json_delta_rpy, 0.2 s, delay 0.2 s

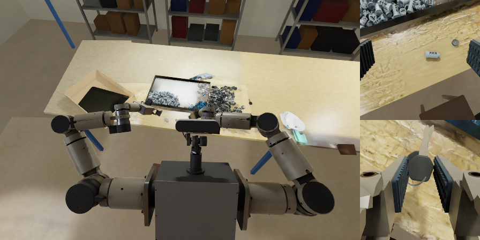R 502 -4 63, 46 18 -87, 38 -93 0, 22. L 489 220 161, 55 -32 -77, -50 -87 0, 75. Camera -166 37 1035, 55 4 -83, 4 -100 -2

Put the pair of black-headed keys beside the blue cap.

{"right": {"position": {"x": -0.7, "y": 2.8, "z": -1.1}, "rotation": {"roll": 0.0, "pitch": -0.1, "yaw": 0.7}, "grip": 0.21}, "left": {"grip": 1.00}}
